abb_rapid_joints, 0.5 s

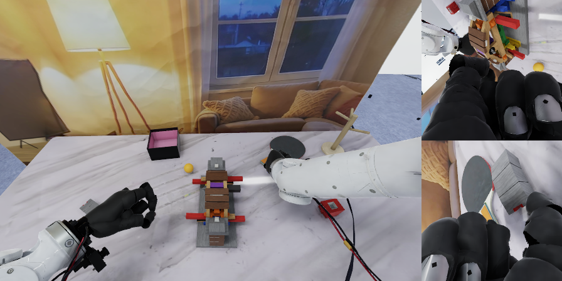R joints -2 -68 -58 -72 -37 23 18, 597 -282 66, 30 -74 -61, -93 -37 -1, 54, tips -69 -99 192, -58 -167 207, -50 -116 104, -25 -109 113, -14 -106 107. L joints 42 -8 5 -127 -15 0 31, 360 126 213, 12 -93 -35, 97 19 -16, 0, tips -9 133 200, -4 126 193, -23 116 122, -2 109 119, 11 106 112. Camera 164 -9 619, 72 1 -69, 0 -100 -2
T_ROB_R: MoveAbsJ [-2.4,-67.6,-58.2,-72.0,-36.7,23.3,18.3], vmax, fine, tool0;
T_ROB_R: g_MoveTo 54.0;
T_ROB_R: Set_thumb [-68.5,-98.8,192.2];
T_ROB_R: Set_index [-57.5,-166.8,206.9];
T_ROB_R: Set_middle [-49.7,-115.7,103.6];
T_ROB_R: Set_ring [-25.5,-108.7,112.7];
T_ROB_R: Set_little [-14.1,-106.5,107.3];
T_ROB_L: MoveAbsJ [42.5,-7.5,5.1,-126.9,-14.7,0.3,30.9], vmax, fine, tool0;
T_ROB_L: g_MoveTo 0.0;
T_ROB_L: Set_thumb [-9.3,132.5,200.0];
T_ROB_L: Set_index [-3.6,126.0,193.1];
T_ROB_L: Set_middle [-23.3,116.1,121.6];
T_ROB_L: Set_ring [-2.4,109.4,119.2];
T_ROB_L: Set_little [11.3,106.2,111.6];

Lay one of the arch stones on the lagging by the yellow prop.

T_ROB_R: MoveAbsJ [-6.5,-67.4,-58.0,-65.0,-36.5,21.5,13.9], vmax, fine, tool0;
T_ROB_R: g_MoveTo 56.7;
T_ROB_R: Set_thumb [-67.7,-99.6,192.1];
T_ROB_R: Set_index [-57.4,-166.6,206.9];
T_ROB_R: Set_middle [-49.8,-115.8,103.6];
T_ROB_R: Set_little [-14.1,-106.4,107.4];
T_ROB_L: Set_thumb [-10.1,132.4,200.4];
T_ROB_L: Set_index [-3.6,126.2,193.3];
T_ROB_L: Set_little [11.2,106.3,111.5];
